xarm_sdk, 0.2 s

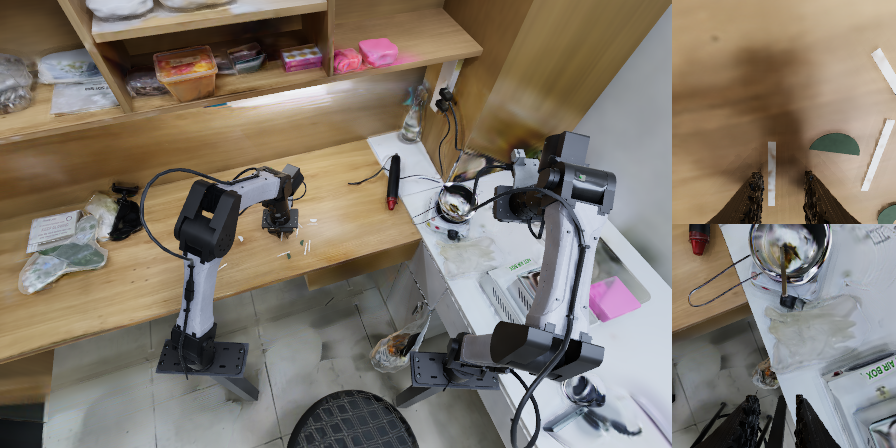R 271 -355 322, 47 1 -89, -2 -100 -3, 20. L 369 159 13, -2 0 -100, 7 -100 -1, 23. Camera -176 -2 917, 55 0 -84, 4 -100 3
right.set_servo_cartesian([270.5, -354.7, 321.7, -178.3, -27.7, -1.9])
right.set_gripper_position(180)
left.set_servo_cartesian([368.6, 159.2, 13.2, -179.6, 1.2, 4.0])
left.set_gripper_position(205)

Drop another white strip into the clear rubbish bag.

right.set_servo_cartesian([270.4, -354.7, 321.5, -178.4, -27.7, -1.9])
left.set_servo_cartesian([361.7, 162.1, -8.8, -178.2, 3.3, 3.5])
left.set_gripper_position(90)
